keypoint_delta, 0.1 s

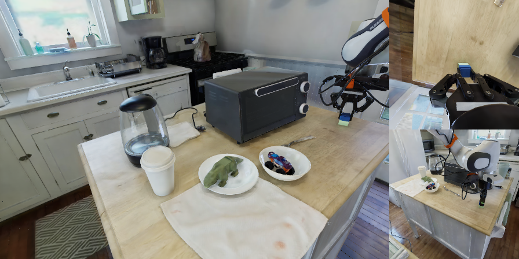R 580 380 729, 0 100 0, -78 0 62, 33. Camera 413, -4 47 88, 100 8 0

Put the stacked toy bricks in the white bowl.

R500499500474500520525500479
